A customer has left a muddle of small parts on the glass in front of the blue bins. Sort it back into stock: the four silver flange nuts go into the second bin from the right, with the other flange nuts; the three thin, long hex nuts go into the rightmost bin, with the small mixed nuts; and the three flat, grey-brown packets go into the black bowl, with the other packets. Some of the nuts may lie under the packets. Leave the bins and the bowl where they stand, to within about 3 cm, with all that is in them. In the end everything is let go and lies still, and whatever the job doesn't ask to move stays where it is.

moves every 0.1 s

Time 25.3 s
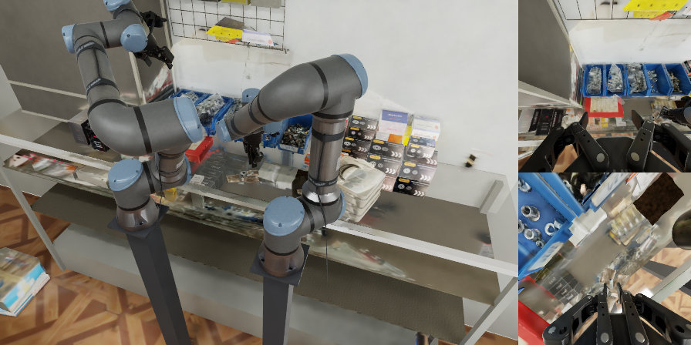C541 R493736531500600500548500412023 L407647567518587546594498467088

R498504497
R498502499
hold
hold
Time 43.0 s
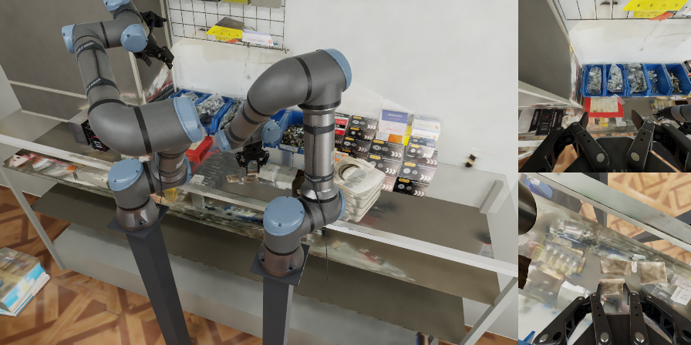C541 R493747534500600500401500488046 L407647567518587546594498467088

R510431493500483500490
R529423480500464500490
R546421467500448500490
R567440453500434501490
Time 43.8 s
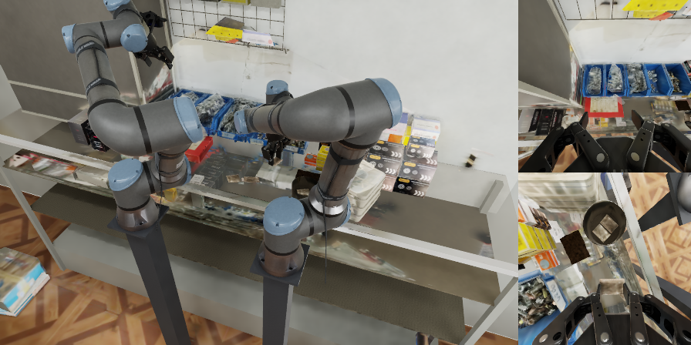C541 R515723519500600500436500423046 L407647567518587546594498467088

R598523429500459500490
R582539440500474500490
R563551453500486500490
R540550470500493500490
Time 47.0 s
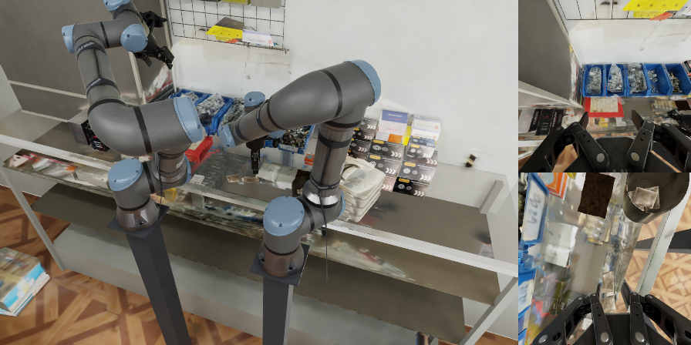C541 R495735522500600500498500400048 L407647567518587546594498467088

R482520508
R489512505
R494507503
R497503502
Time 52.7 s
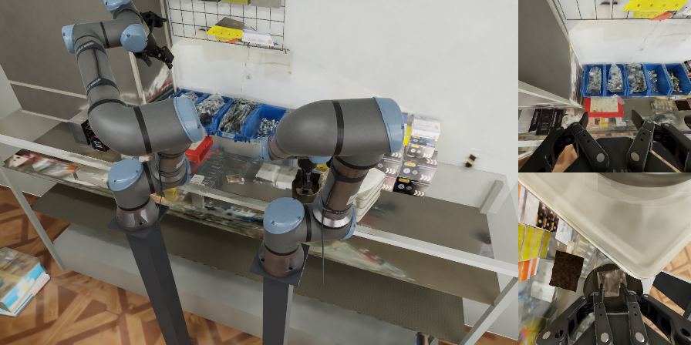C541 R544740499500600500499500400038 L407647567518587546594498467088

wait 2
R498489501
R497479502
R480463507
R464450512
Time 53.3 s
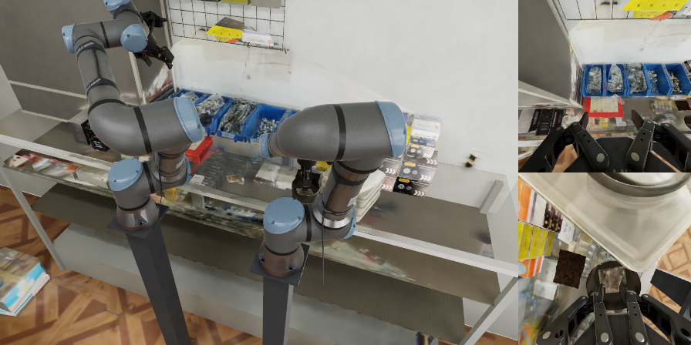C541 R542736500500600500499500400038 L407647567518587546594498467088

R440454520500499500524
R420461526500497500524
R406475531500494500524
R396485534500491500524
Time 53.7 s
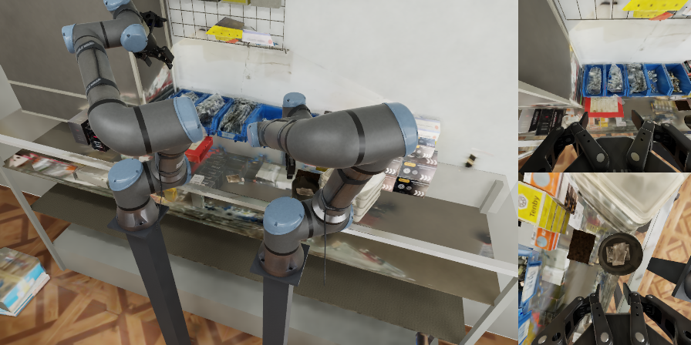C541 R528726505500600500501500400049 L407647567518587546594498467088

R392495535500488500513
R389502536500487500500
R390513536500486500500
R392523535500486500500
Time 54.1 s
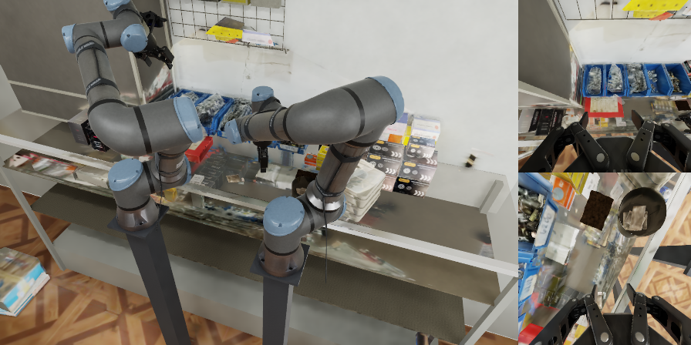C541 R503725514500600500510500401063 L407647567518587546594498467088

R404531531500489500500
R415537527500491500500
R434535520500494500500
R449532515500497500500
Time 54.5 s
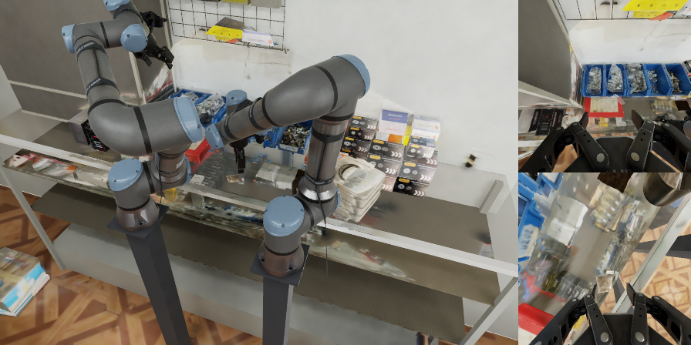C541 R478734522500600500520500402062 L407647567518587546594498467088

R465524510
R477518507
R486511504
R492506502
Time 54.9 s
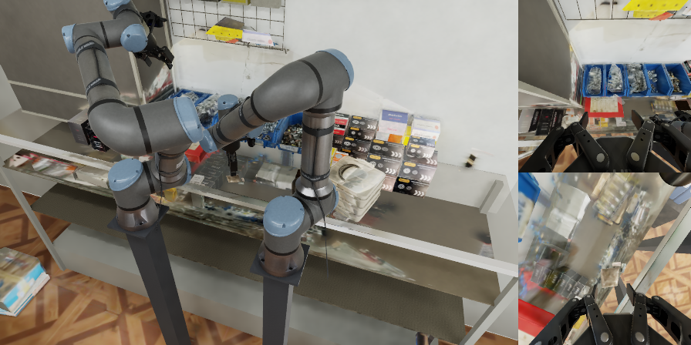C541 R472738524500600500521500402062 L407647567518587546594498467088

R496503501
R498502500
hold
hold
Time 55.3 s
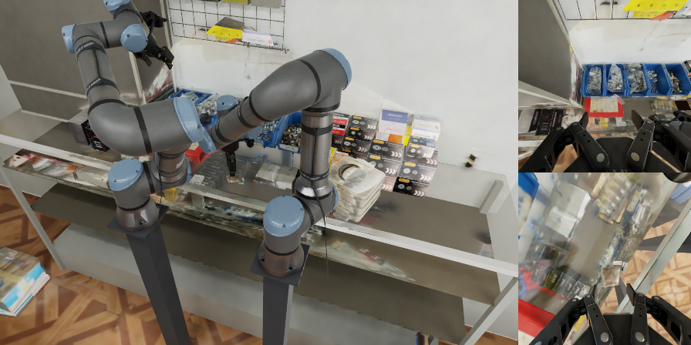C541 R471739524500600500521500402062 L407647567518587546594498467088

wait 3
R502509500
R502518501500499500500
R502525502
R502528502
R502526501
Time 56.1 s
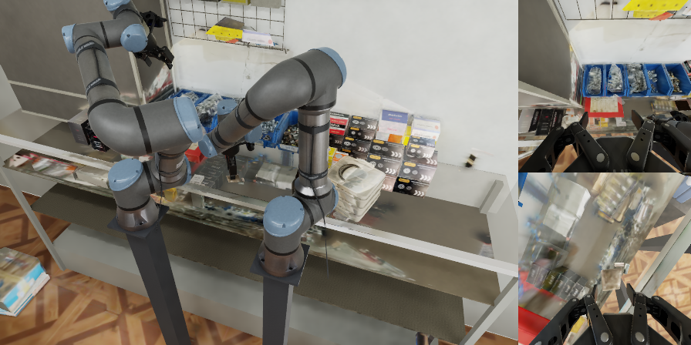C541 R471743524500600500521500402062 L407647567518587546594498467088

R501522501
R501517500
R501513500
R501508500500499500492
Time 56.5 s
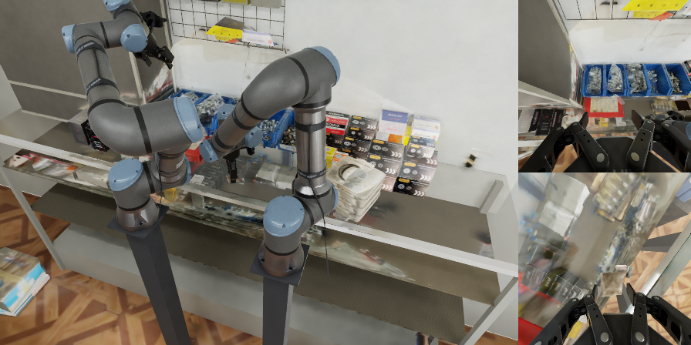C541 R471749524500600500521500402062 L407647567518587546594498467088

R501505501500499500492
R501503501500500500486
R500501500500500500486
R500501500500500500485
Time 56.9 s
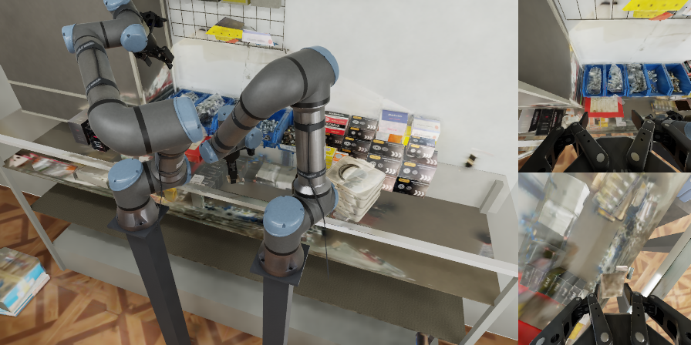C541 R471750525500600500522500402052 L407647567518587546594498467088

R500500500500500500489
R500500500500500500486
R500500500500500500488
R500500500500500500460
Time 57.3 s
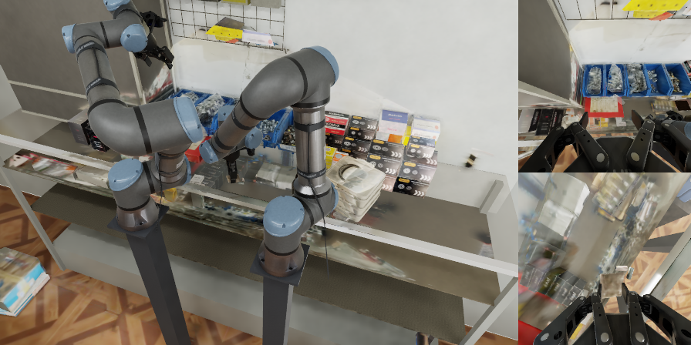C541 R471750525500600500522500402043 L407647567518587546594498467088

R500500500500500500460
R500500500500500500460
R500500500500500500460
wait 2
R500490500
R500479500
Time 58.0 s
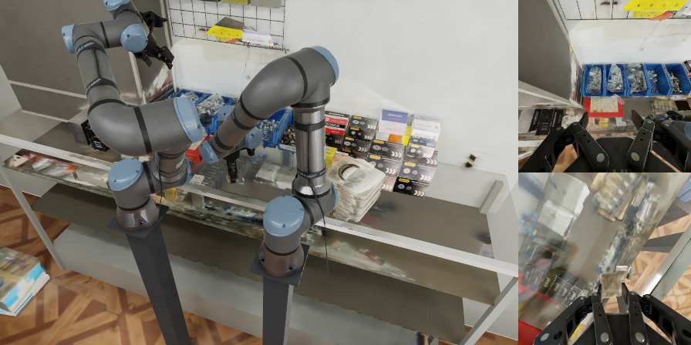C541 R471750525500600500522500402043 L407647567518587546594498467088

R505454499
R510432497500501500490
R531423490500503500490
R551420482500505500490
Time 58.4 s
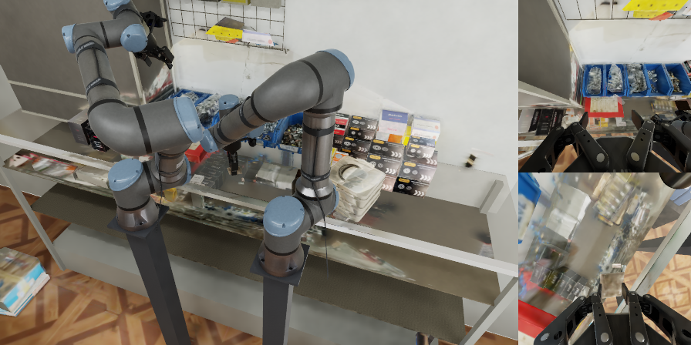C541 R474736524500600500521500402043 L407647567518587546594498467088

R574437474500506500490
R590455467500507500490
R602474462500507500490
R608486459500508500490
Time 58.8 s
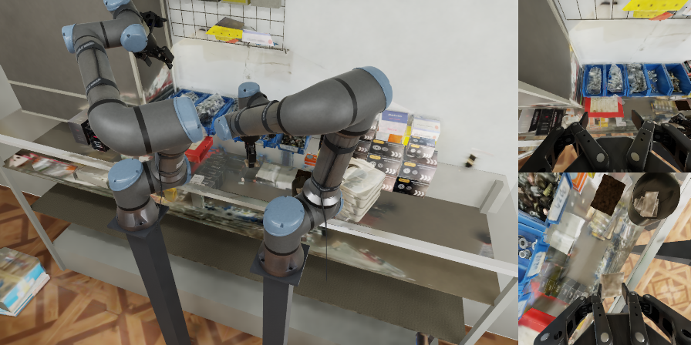C541 R494723517500600500516500401043 L407647567518587546594498467088

R611494458500507500490
R612498457500506500490
R609508458500504500490
R607517459
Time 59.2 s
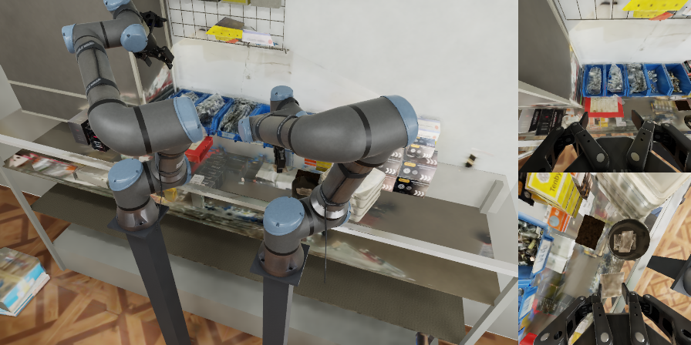C541 R521723507500600500510500401043 L407647567518587546594498467088

R588531465
R571542472
R548543481
R530540487
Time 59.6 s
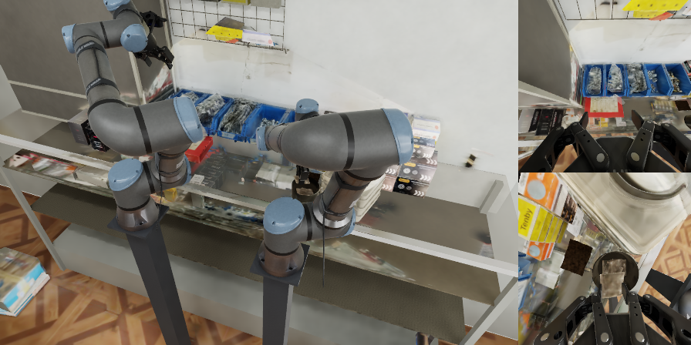C541 R540731500500600500510500400043 L407647567518587546594498467088

R517531492
R509523496
R504515498500500500514
R502509499500500500509
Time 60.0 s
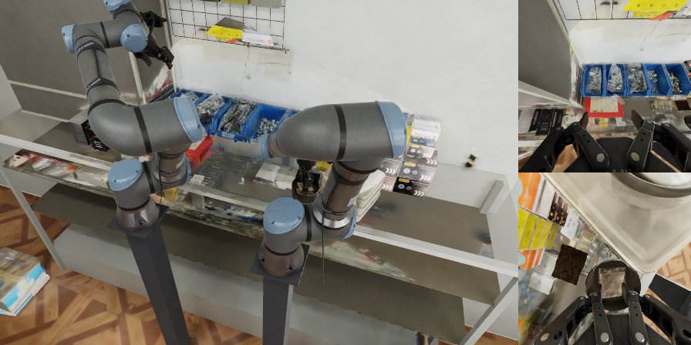C541 R543738499500600500510500400043 L407647567518587546594498467088

R501504500500500500509
R500502500500500500509
R500501500500500500509
hold
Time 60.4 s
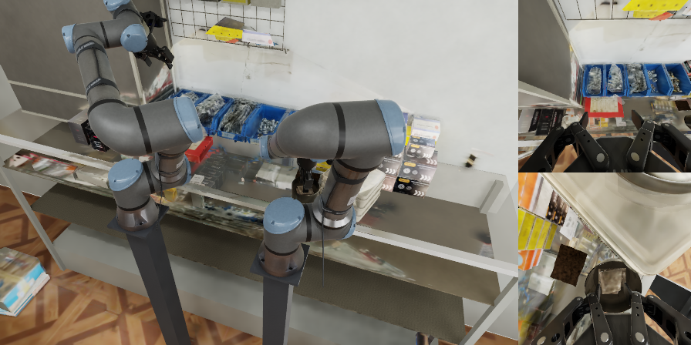C541 R543738499500600500510500400052 L407647567518587546594498467088

hold
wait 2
R499490501
R497480501
R480466508
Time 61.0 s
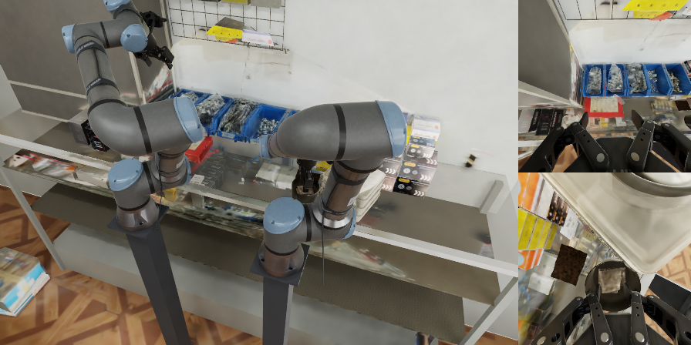C541 R543737499500600500510500400052 L407647567518587546594498467088

R464454515
R441458525500515500474
R423465532500530500474
R415477535500550500474
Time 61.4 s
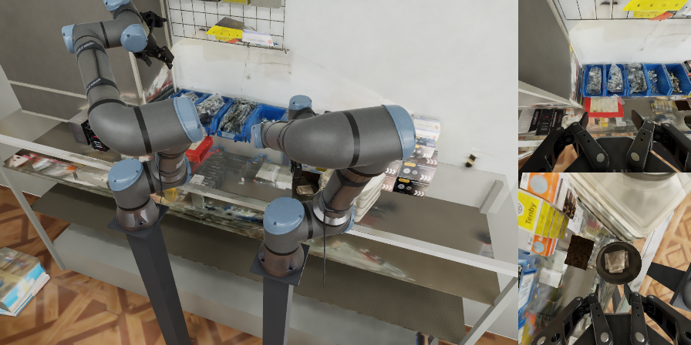C541 R533728503500600500504500400052 L407647567518587546594498467088

R412486535500566500490
R413496534500577500484
R415503533500584500500
R413513535500590500500
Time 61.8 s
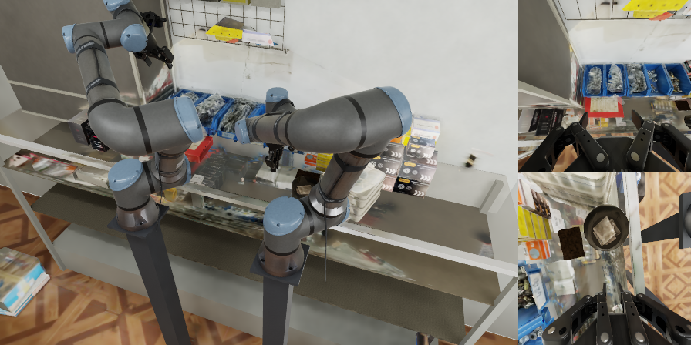C541 R513725512500600500450500413025 L407647567518587546594498467088

R409522537500595500500
R412531536500587500500
R414538535500579500500
R425539530500562500500
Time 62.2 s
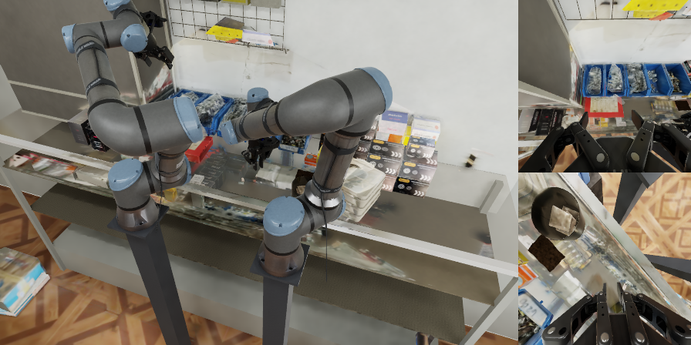C541 R496730519500600500411500455025 L407647567518587546594498467088

R437538524500545500500
R454531517500529500500
R470522511500516500500
R483513506500508500500
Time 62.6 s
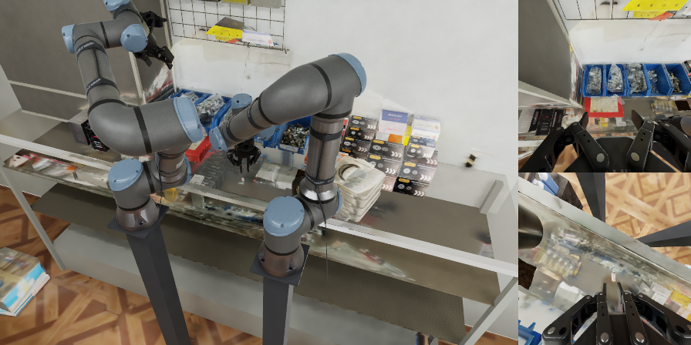C541 R485737523500600500401500483025 L407647567518587546594498467088

R490507504500504500500
R495503502
R497501501
R498500501
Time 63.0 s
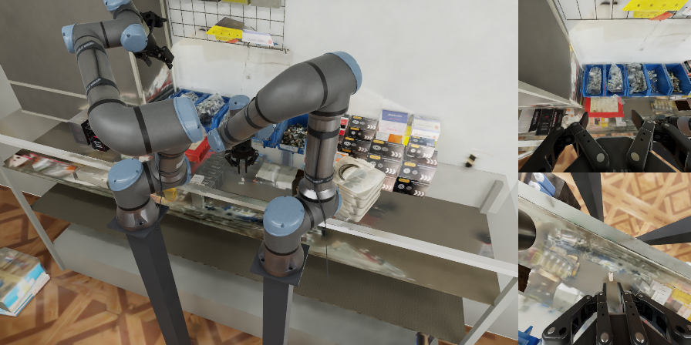C541 R482739524500600500401500486025 L407647567518587546594498467088

hold
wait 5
R500509500
R500518501
R500523501
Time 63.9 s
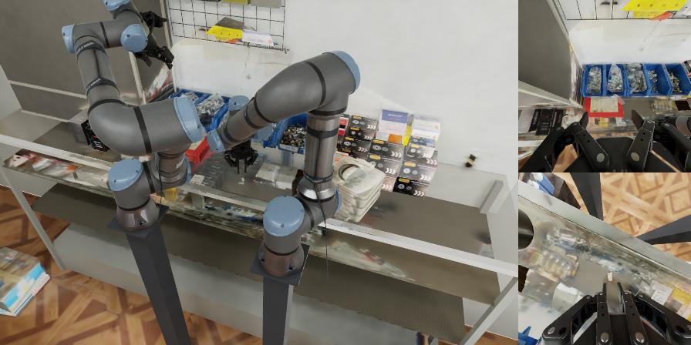C541 R482740525500600500401500486025 L407647567518587546594498467088

R501526500
R501524500
R501521500
R501516500
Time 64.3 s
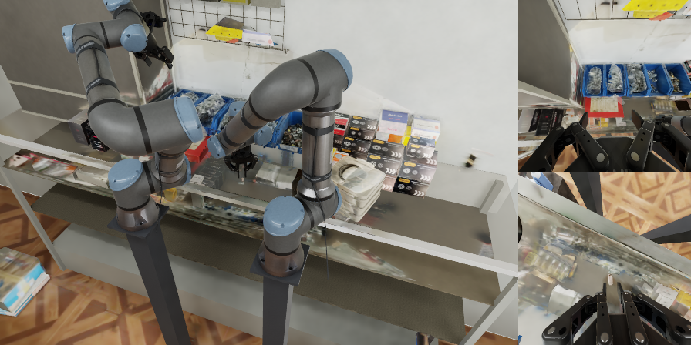C541 R482746525500600500401500486025 L407647567518587546594498467088

R501512499
R501508499
R501505499
R501503499500500500474
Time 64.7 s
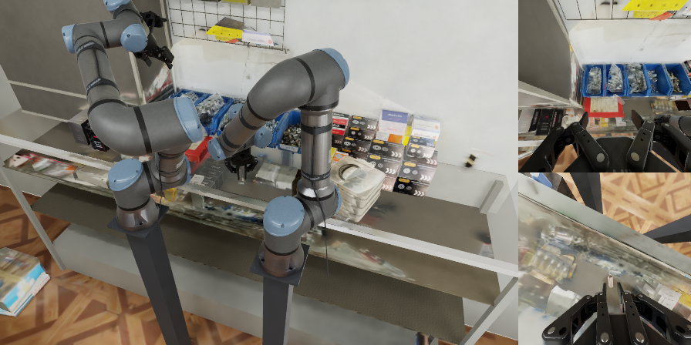C541 R482748525500600500401500486025 L407647567518587546594498467088

R501502500500500500474
R501501500500500500474
hold
R501500500500500500485
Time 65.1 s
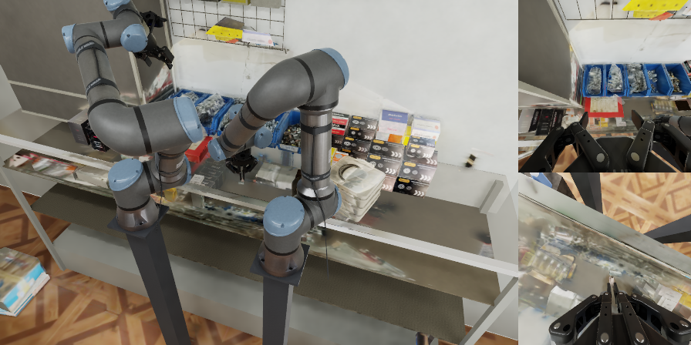C541 R482749525500600500401500486009 L407647567518587546594498467088

R501500500500500500491
R501500500500500500491
R501489500500500500491
R501477500
R500450500500498500491
R499425501500496500491
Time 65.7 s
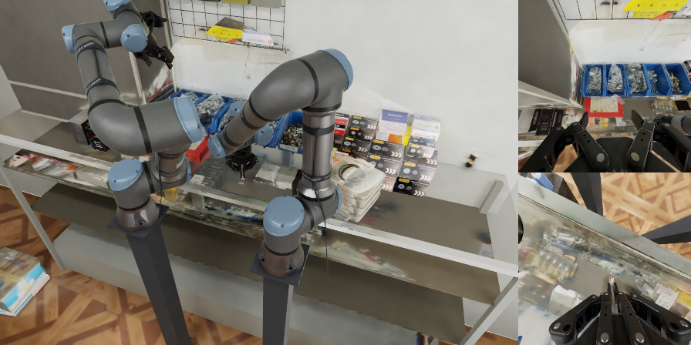C541 R482744525500600500401500486009 L407647567518587546594498467088

R505405505500491500491
R511392510500487500491
R531399525501482500491
R549409540501478500491
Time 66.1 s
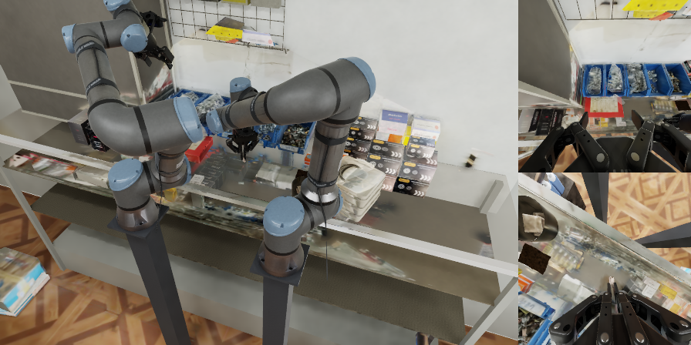C541 R485721528500600499403500476009 L407647567518587546594498467088

R568434555501475500491
R581456566500474500491
R589475573500474500491
R594487576500475500491
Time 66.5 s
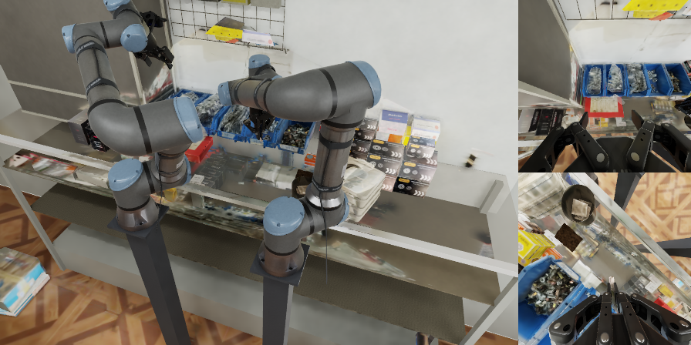C541 R500709540500600500409500459009 L407647567518587546594498467088

R596494578500480500491
R597497579500484500491
R596507578500490500491
R595516577500494500491
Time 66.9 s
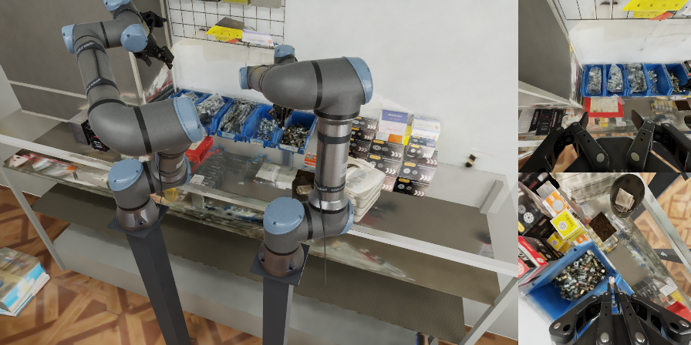C541 R525708562500600500417500444009 L407647567518587546594498467088

R580532565500497500491
R565546553
R544548536
R528546523
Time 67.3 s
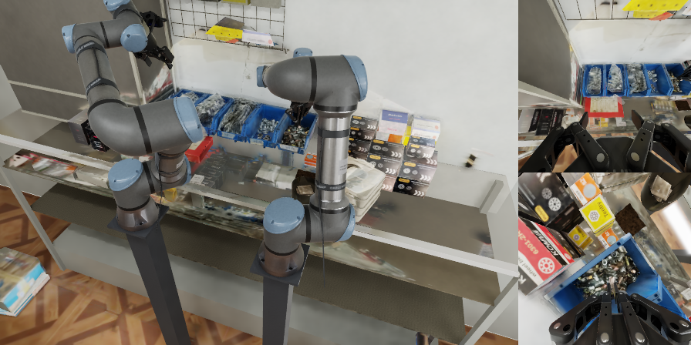C541 R541716574500600500418500442009 L407647567518587546594498467088

R516535513
R508526507
R504517504500500500517
R502510502500500500517
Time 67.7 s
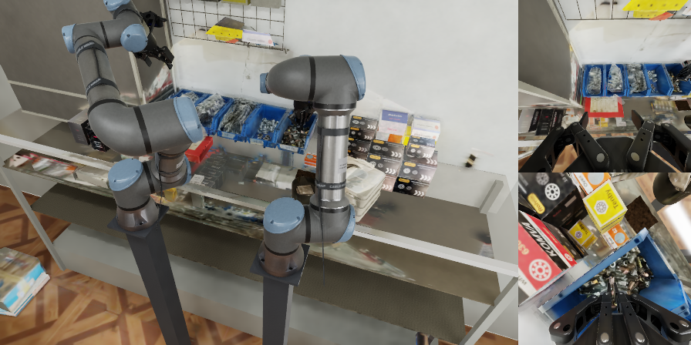C541 R545724577500600500418500442009 L407647567518587546594498467088

R501505501500500500517
R500502501500500500517
R500501500500500500512
hold
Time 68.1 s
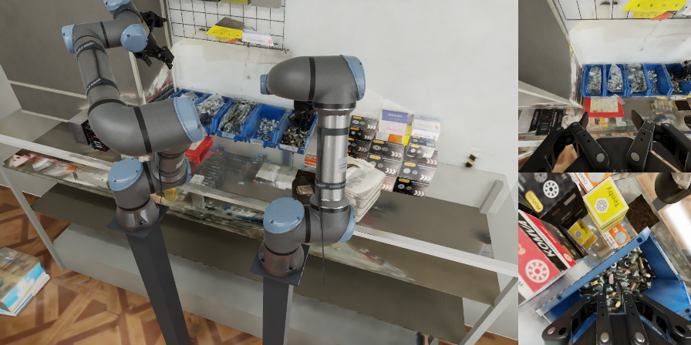C541 R545725578500600500418500442026 L407647567518587546594498467088

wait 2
R499488499
R498477498
R485456486
R472439476
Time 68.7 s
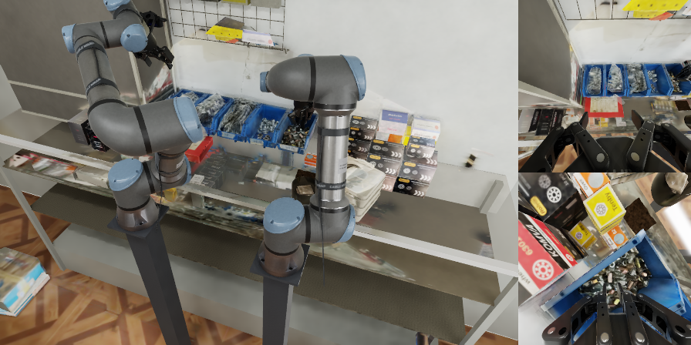C541 R545723577500600499418500442026 L407647567518587546594498467088

R451443456501497500500
R435452440501495500500
R423468427500486500500
R416481420500478500500
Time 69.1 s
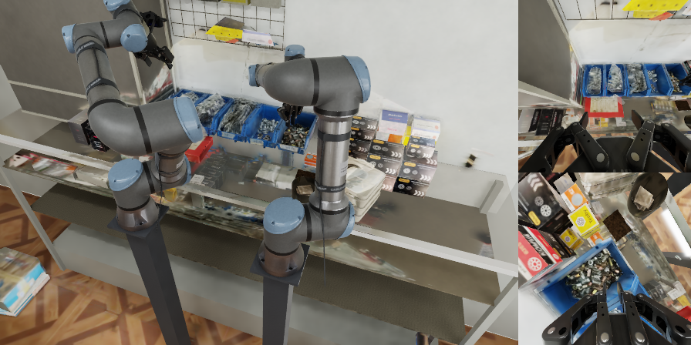C541 R530709564500600500421500438026 L407647567518587546594498467088

R413491416500468500500
R411497414500461500500
R412511414500457500500
R413522416500454500500
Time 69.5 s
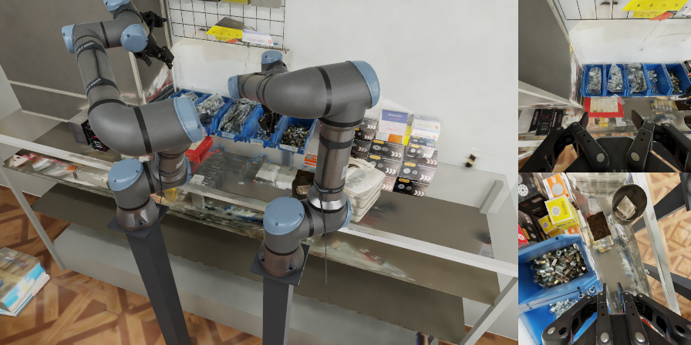C541 R511708546500600500439500421026 L407647567518587546594498467088

R420543422500455500500
R426560428500457500500
R439571440500464500500
R450577450500472500500
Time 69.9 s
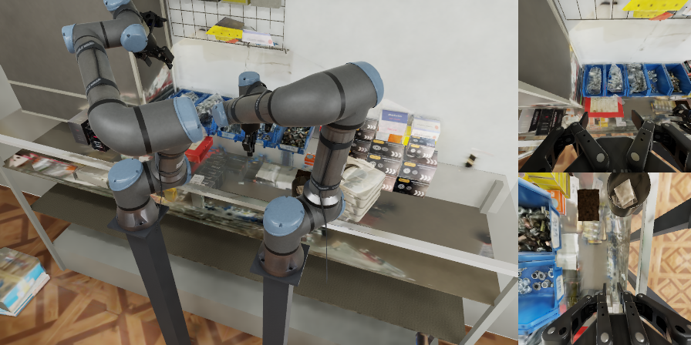C541 R490721527500600500475500403026 L407647567518587546594498467088

R463567462501481500500
R472557472500489500500
R481541481500494500500
R488529487
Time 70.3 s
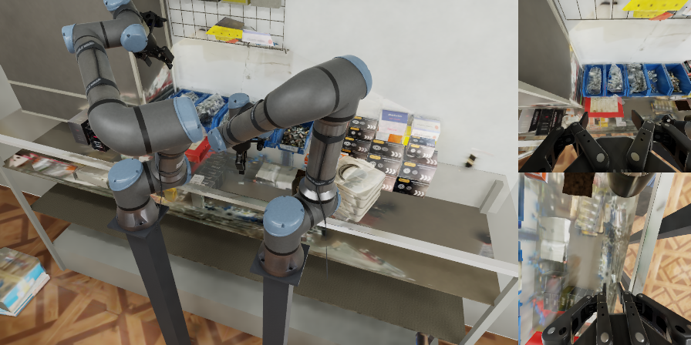C541 R482736519500600500487500401026 L407647567518587546594498467088

R493517492
R496510495
R497505498
R498502499
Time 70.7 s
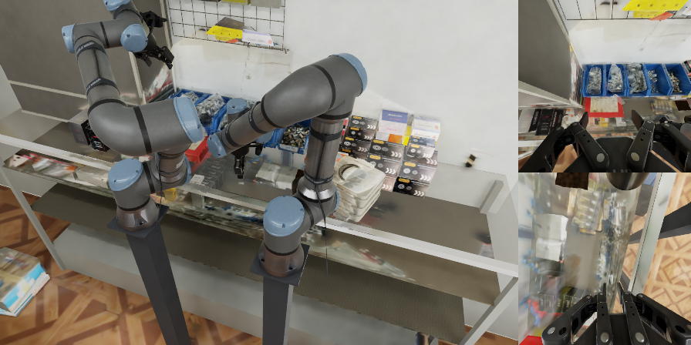C541 R481739517500600500488500401026 L407647567518587546594498467088

hold
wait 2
R500509500500498500500
R500517500500496500500
R500523500500496500500
